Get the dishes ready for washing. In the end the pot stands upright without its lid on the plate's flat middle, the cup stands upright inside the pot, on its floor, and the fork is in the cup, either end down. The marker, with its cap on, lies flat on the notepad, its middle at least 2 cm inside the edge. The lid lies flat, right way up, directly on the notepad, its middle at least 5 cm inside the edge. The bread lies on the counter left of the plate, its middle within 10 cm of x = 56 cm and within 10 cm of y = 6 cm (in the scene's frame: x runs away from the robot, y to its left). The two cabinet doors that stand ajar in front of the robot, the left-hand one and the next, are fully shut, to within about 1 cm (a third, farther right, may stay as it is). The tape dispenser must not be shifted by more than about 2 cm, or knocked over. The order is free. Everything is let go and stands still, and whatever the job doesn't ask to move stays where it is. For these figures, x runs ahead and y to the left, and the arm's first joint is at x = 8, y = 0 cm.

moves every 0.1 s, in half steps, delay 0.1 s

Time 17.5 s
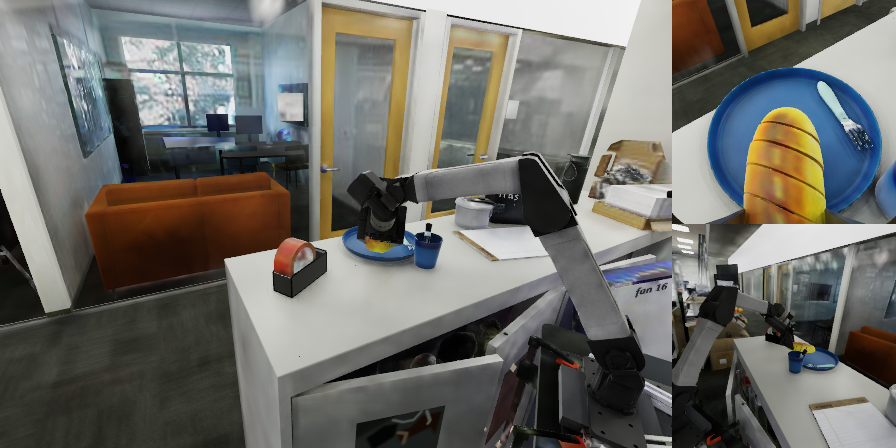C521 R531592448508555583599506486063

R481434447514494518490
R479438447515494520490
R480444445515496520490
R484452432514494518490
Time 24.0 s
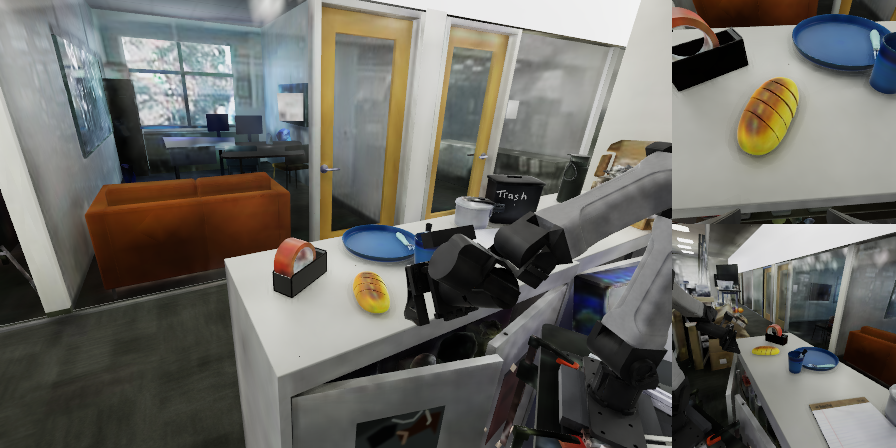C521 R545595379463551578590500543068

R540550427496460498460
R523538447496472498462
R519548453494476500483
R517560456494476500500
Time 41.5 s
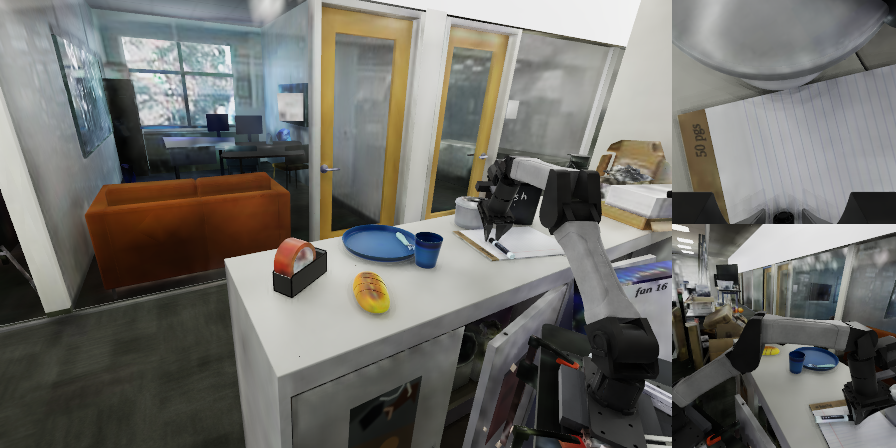C521 R627603489501592539600500498031

R426400506528494501500
R402416505526494501500
R398436509522496501500
R406452507518498502500
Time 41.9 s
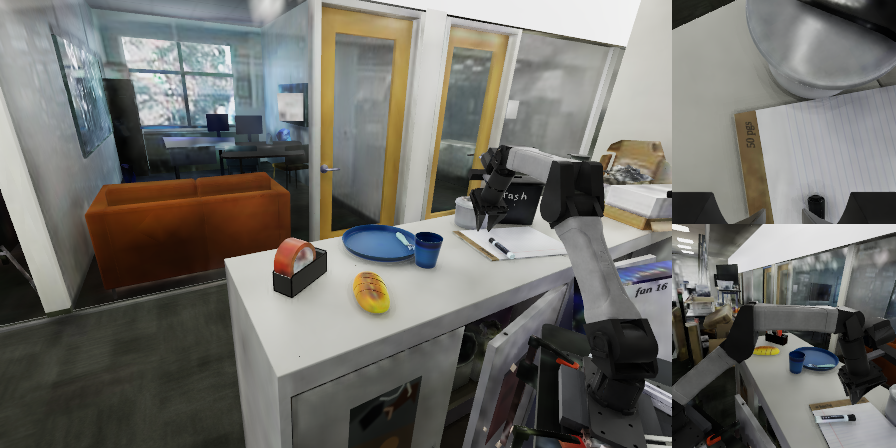C521 R617595488498589546600500504031

R412460506518502502500
R416460506518502502500
R416456504520502503500
R412452506522502503500
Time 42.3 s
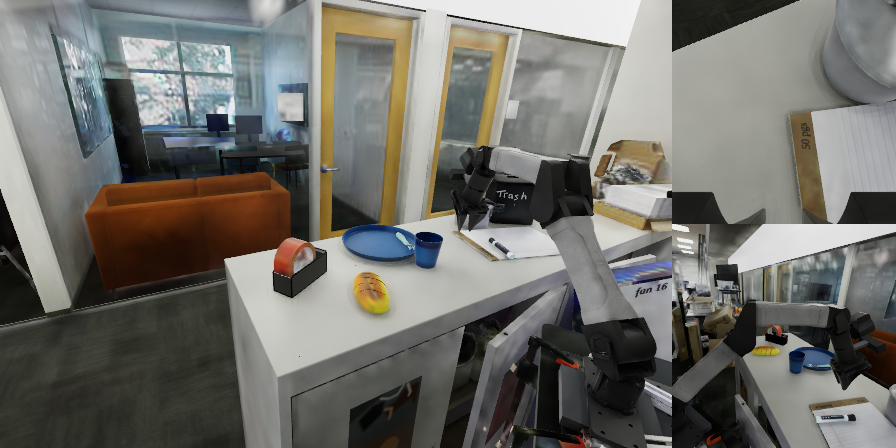C521 R602595488496588547600500508031

R408454507522502503500
R410454508522502503500
R408458509522502505500
R408464511520502505500
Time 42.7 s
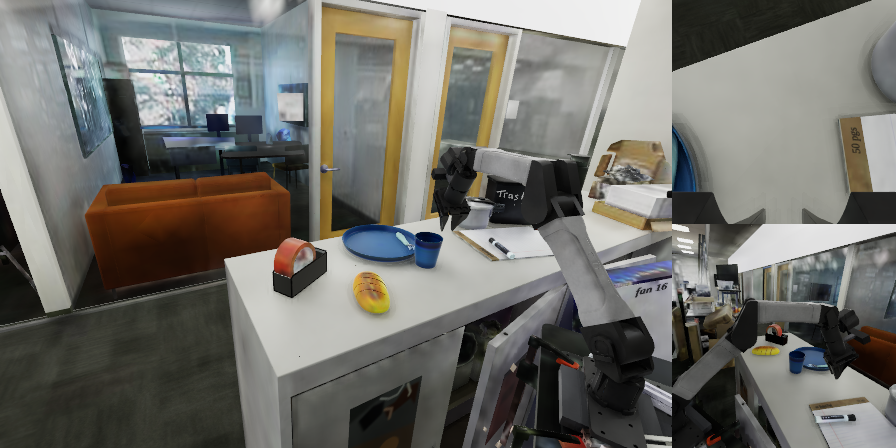C521 R586595486494586551599499512031

R412468512520502505500
R408476515520502505500
R412490516518502506500
R422502516514502504500
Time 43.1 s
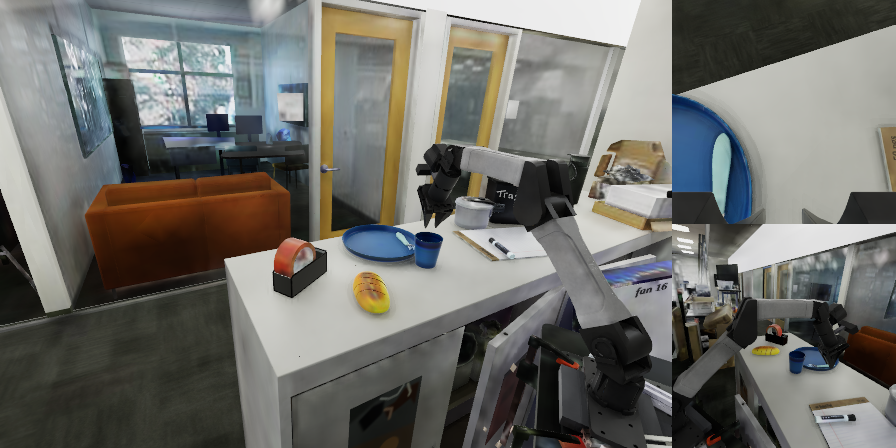C521 R574592485492583556599499515031

R434508516510504504500
R446504517510504504500
R456500515510506504500
R462496513510506504500
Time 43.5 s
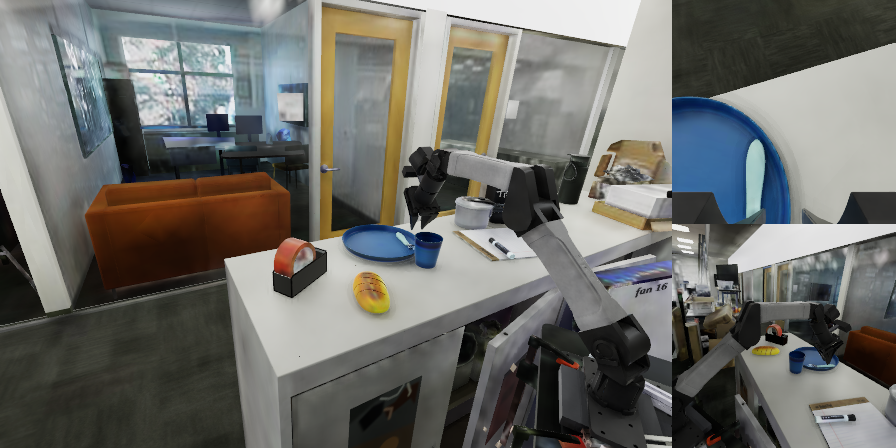C521 R565594486490581557598499517031

R464494513508504504500
R464496515508504504500
R466498511508504504500
R472504503
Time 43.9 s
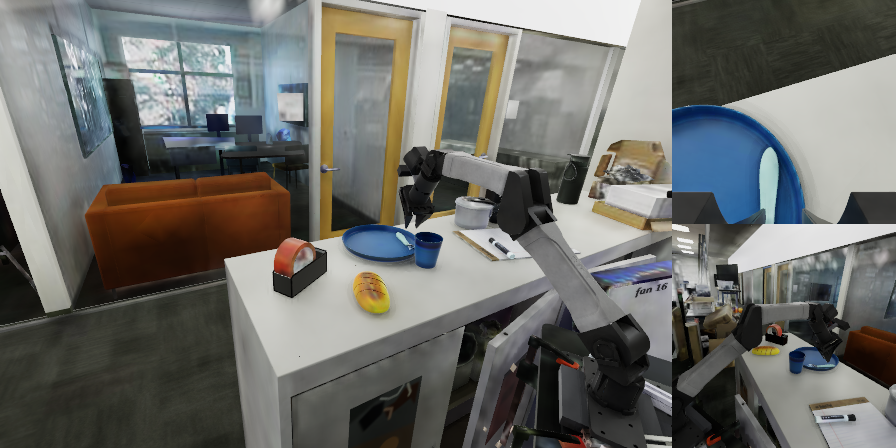C521 R560593487489579560598500517031

R472504501
R476506503
R480504505
R486502502
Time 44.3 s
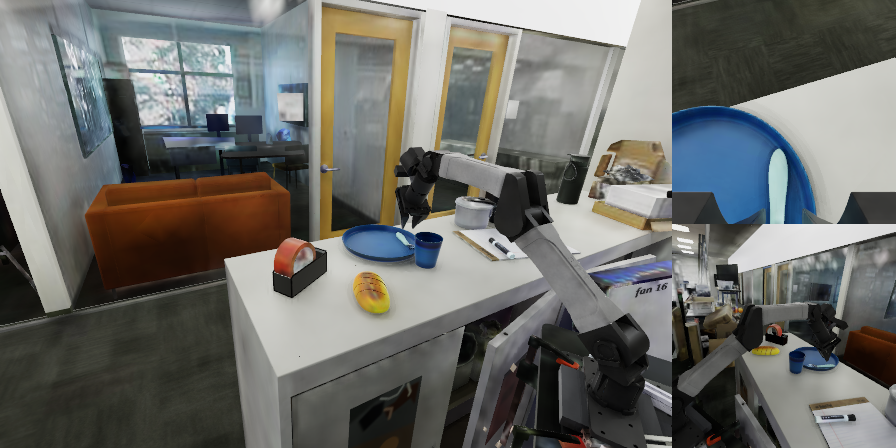C521 R558594487489579560598500518031

R490500504
R490500502
R490500502
R492502498
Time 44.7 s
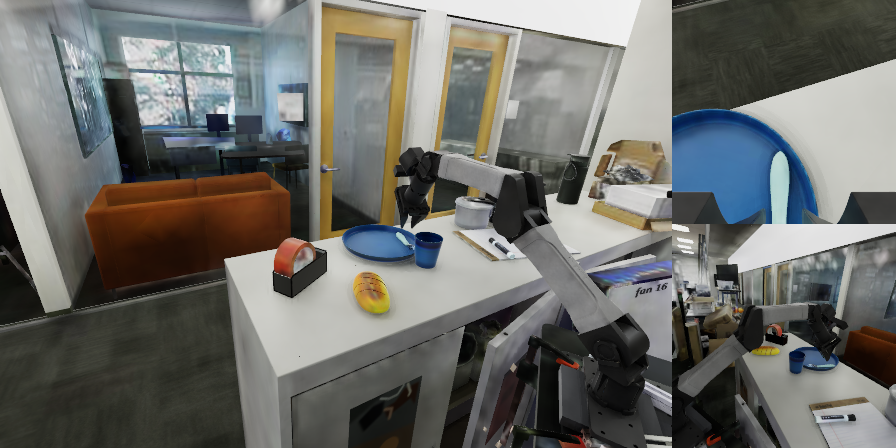C521 R558594488489578562599500517031

R496504494
R500506494
R502506496
R504504498
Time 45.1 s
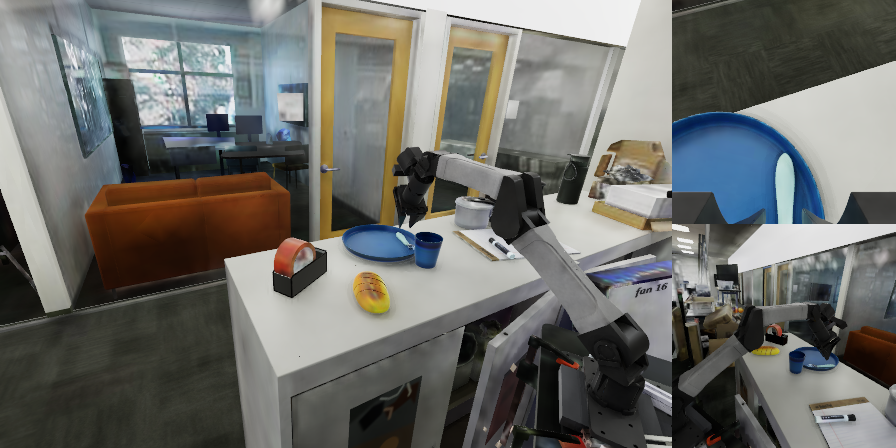C521 R556594487490578562599501516031

R504504498
R502504500
hold
hold
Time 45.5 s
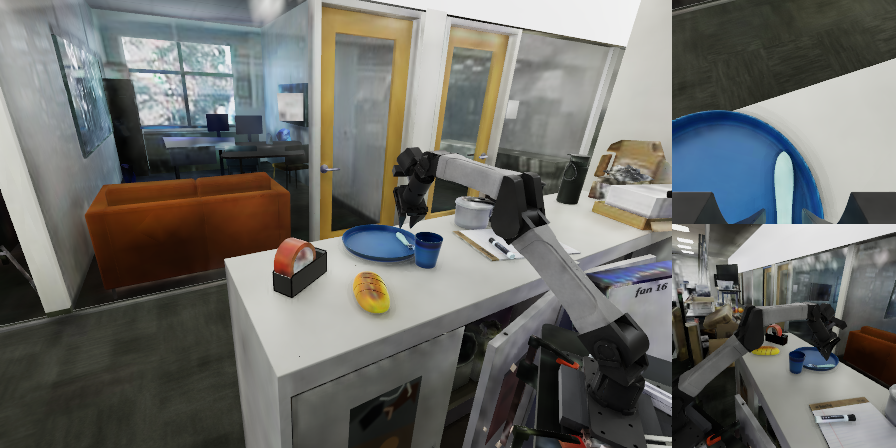C521 R557594487490578562599500515031

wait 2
R500494502
R500494502
R500494502
R500494502
R500496502
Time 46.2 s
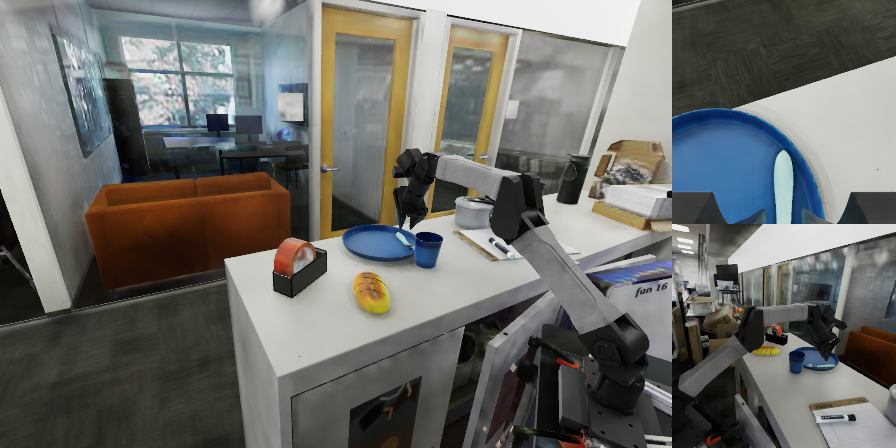C521 R557594487490578561599500515031

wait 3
R496512514502498502500
R495522526504498504500
R493522528506498504500
R491526526504496504500
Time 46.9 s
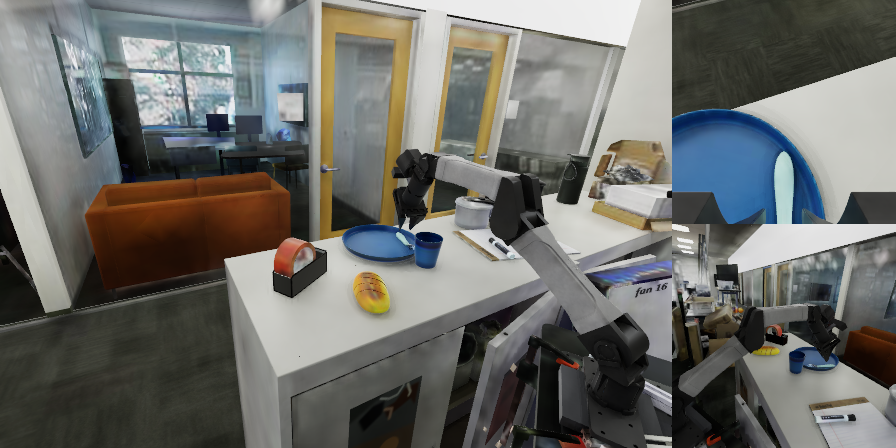C521 R556596487490579561599500515031

R495524522
R496518518
R496522514502496502500
R496520512500496502500
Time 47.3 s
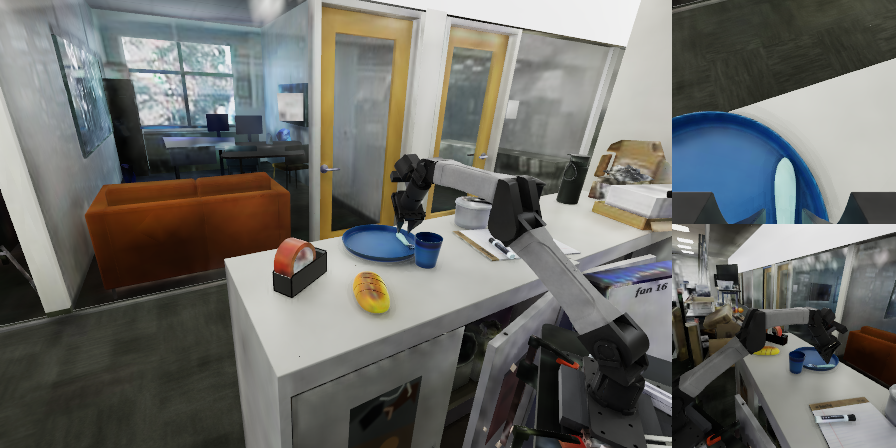C521 R556599489490578562599500515031

R496522512
R496528510498496500500
R498530510
R498532510498498500500
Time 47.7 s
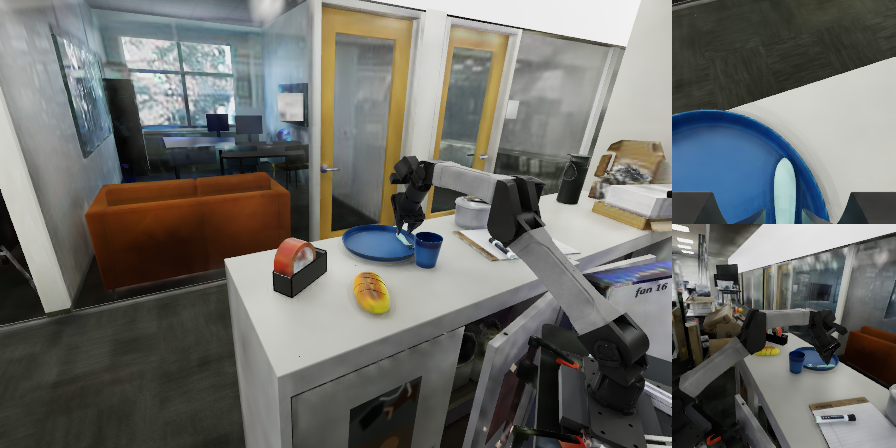C521 R556601489491579561599499516031

R496522508
R496516510
R496512510
R496506510
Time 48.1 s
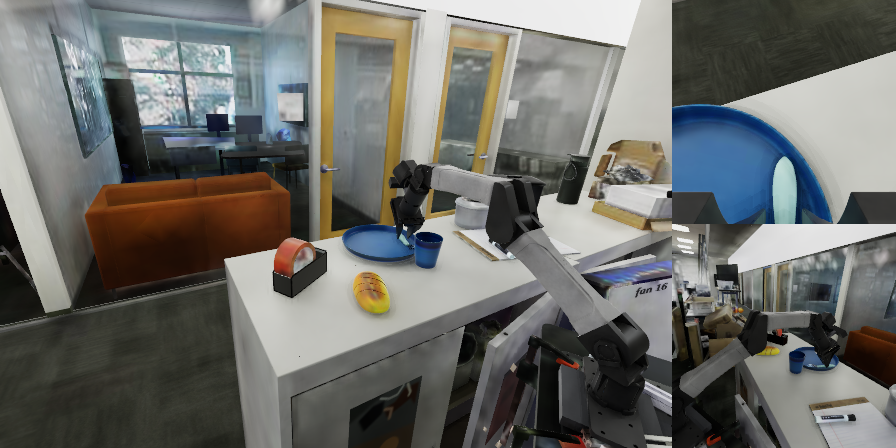C521 R556604489492580559599499516031

R496502510
R496500510
R496500510
R498502508
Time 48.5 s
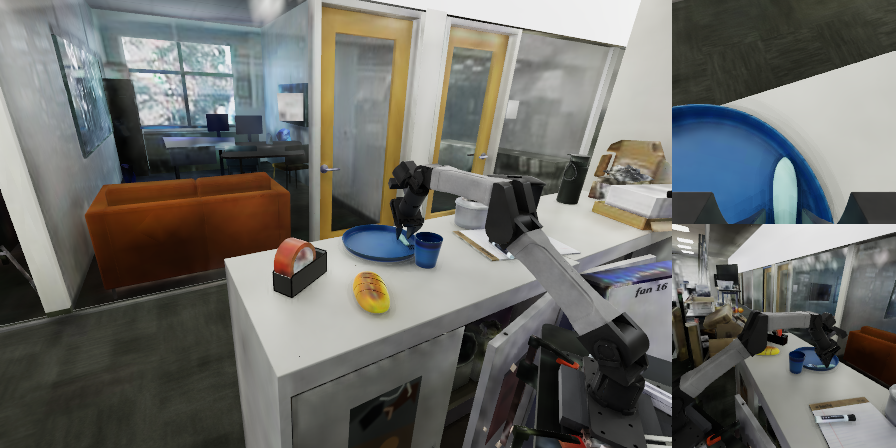C521 R556604489491580560599499516031

R500502506
R500504502
R500506498
R498506496
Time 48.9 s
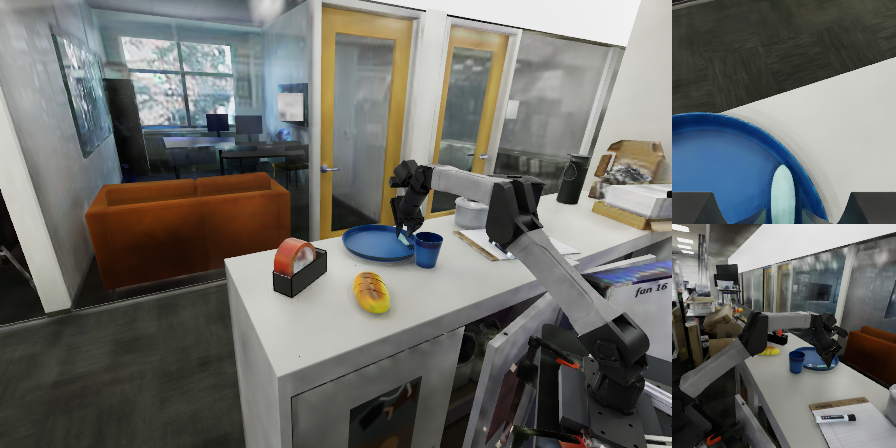C521 R556603491491578562599499516031

R498506494
R500506494
R500506496
R500504496
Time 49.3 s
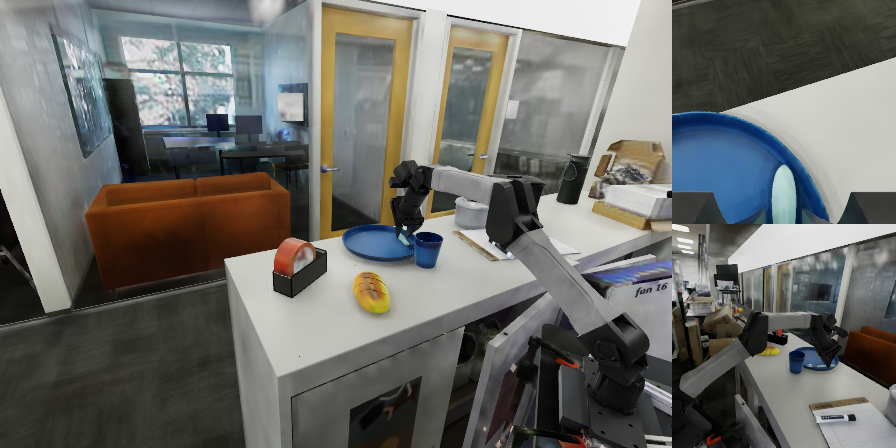C521 R556604491490579561599500516031

hold
hold
R500500498498500500469
R500500498500500500469
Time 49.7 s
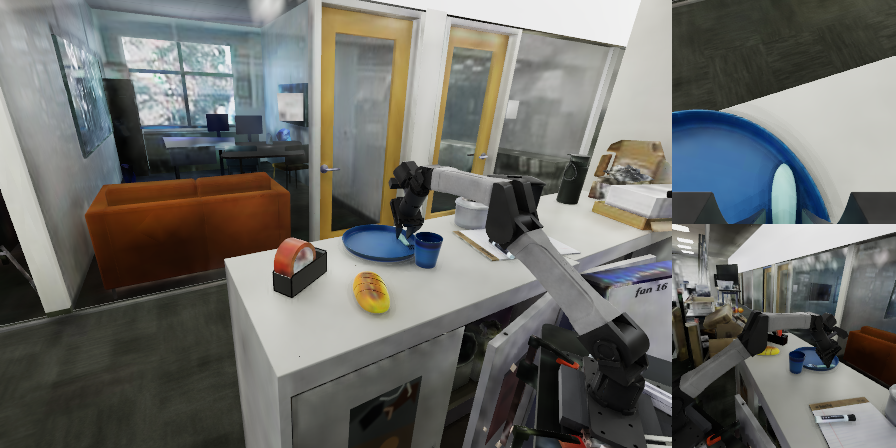C521 R556604491490579561599500516025

R500498498500500500482
R500500498500500500484
R500500498500500500484
R500500498500500500484
R502458496506500504490
R504418492512500508490
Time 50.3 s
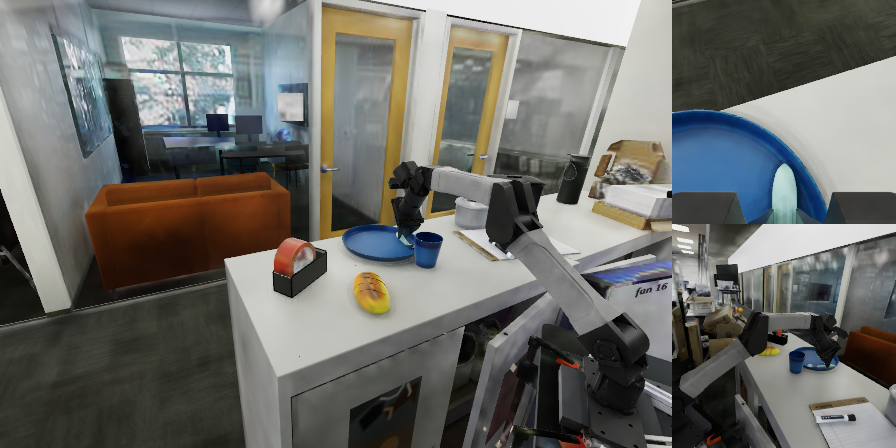C521 R556604491490579561599500516017

R506372490520500511490
R506326490528500515490
R502332498530500517490
R502312496535500519490
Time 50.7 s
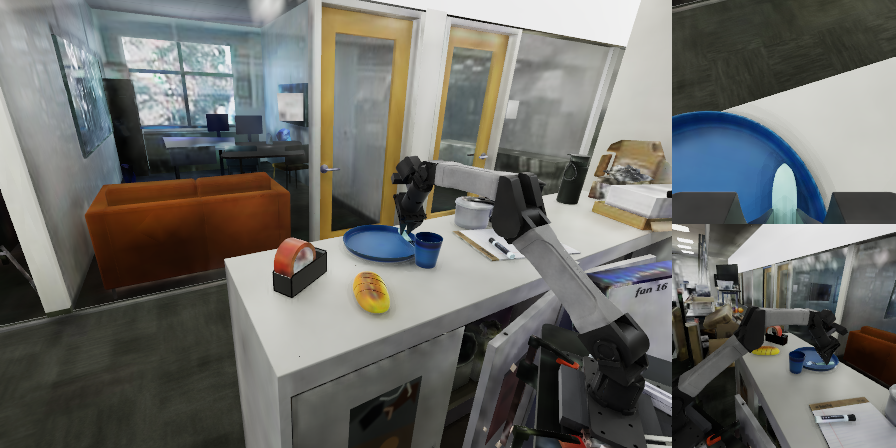C521 R557597489489577563599501516017

R502358496526500515490
R504352494528500515490
R504362486532498515490
R505358478538498515490
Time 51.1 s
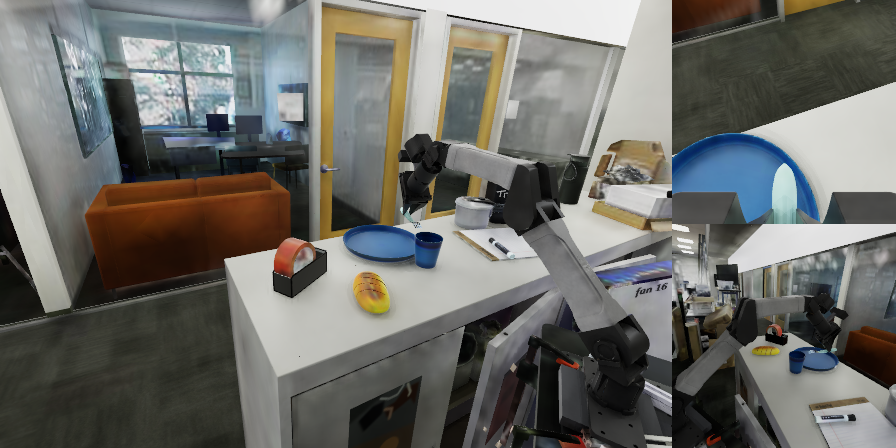C521 R557582489485570570598505517017

R507362472544498515490
R502366482550498517490
R496384482554496517490
R496400482554498515490
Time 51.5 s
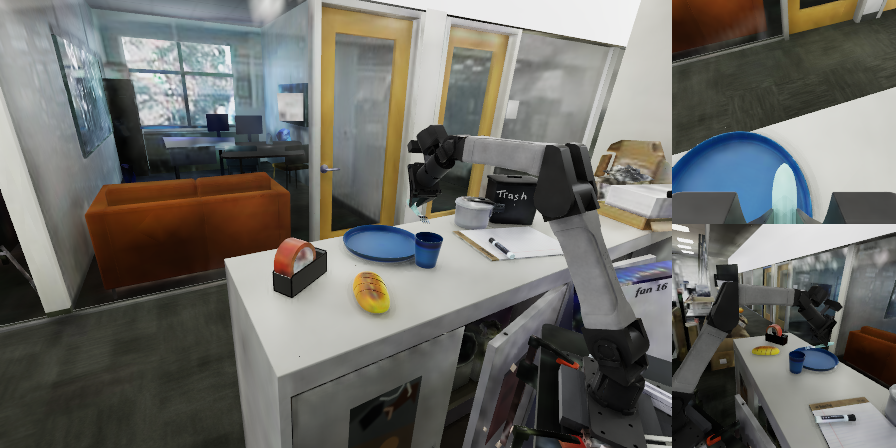C521 R560574482481562576598506520017

R499408478556500514490
R501402478560500514490
R503394476564502516490
R505384476567502518490
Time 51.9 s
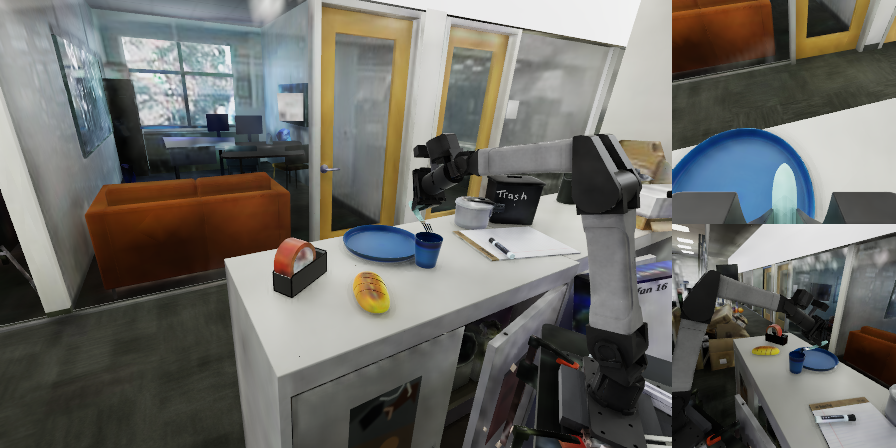C521 R560575475477550583597504525017

R505380474569502518490
R507382474567502518490
R506390484556504516490
R508394486550504517490
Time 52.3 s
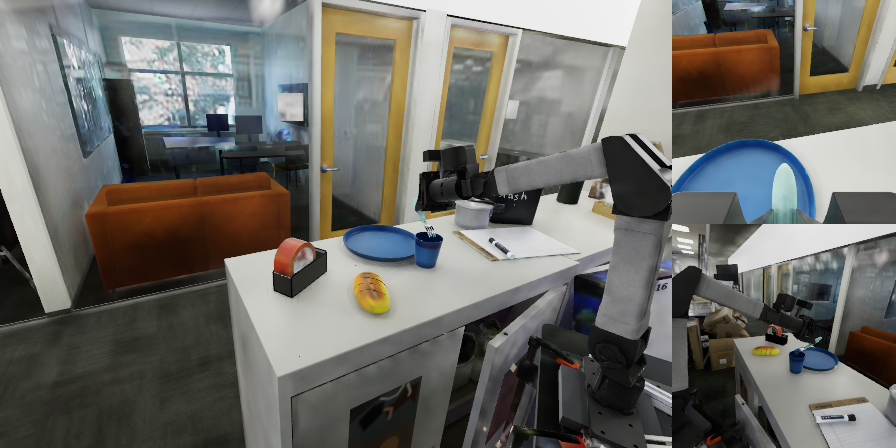C521 R560571468472528592596501529017

R510400486546504517490
R513410480542504515490
R511414480538504515490
R510414482536504513490
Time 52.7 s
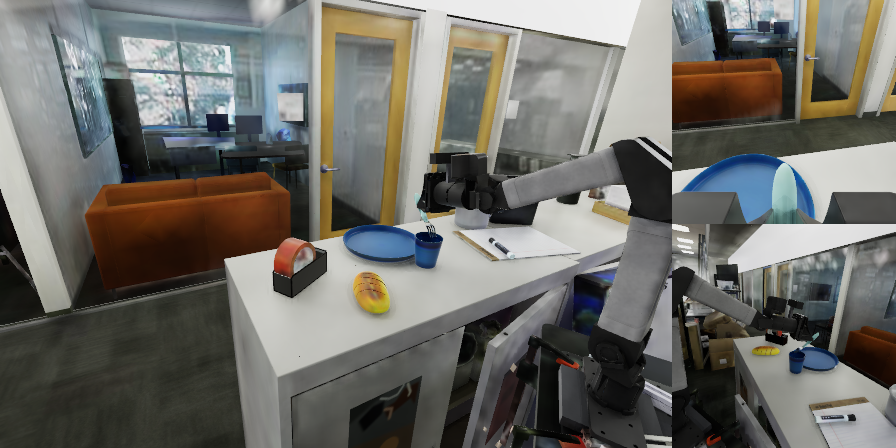C521 R561568465470515594595500531017

R510416482534506513490
R512420482532506513490
R511422480532506513490
R514426484526506513490
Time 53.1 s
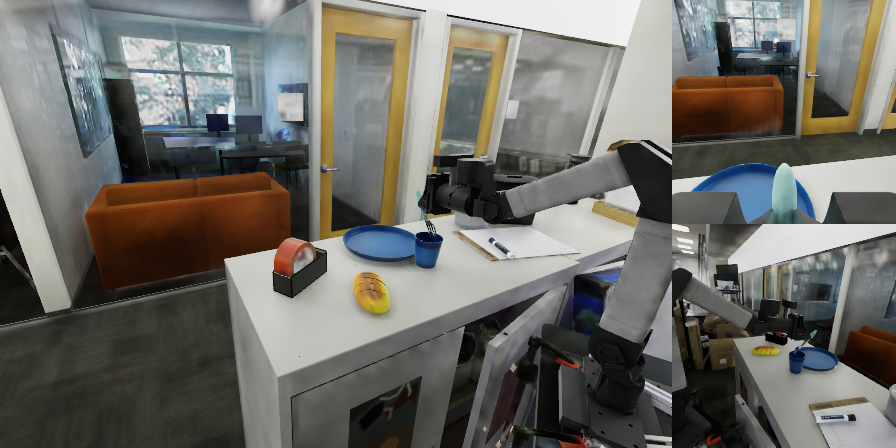C521 R561566463469507595595498532017

R512428490522506511490
R512430494518506512490
R512434494516506512490
R512440494514506510490
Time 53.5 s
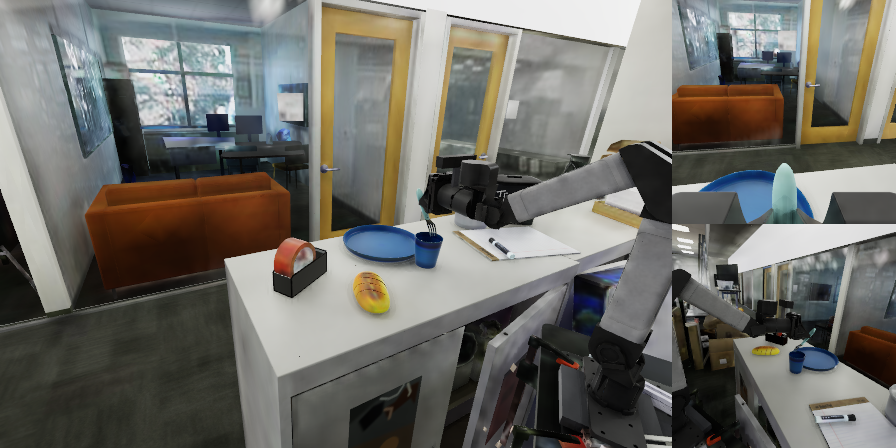C521 R561565462468503595595497532017

R512442494514506510490
R510450494512504510490
R506468498508504506490
R502490500
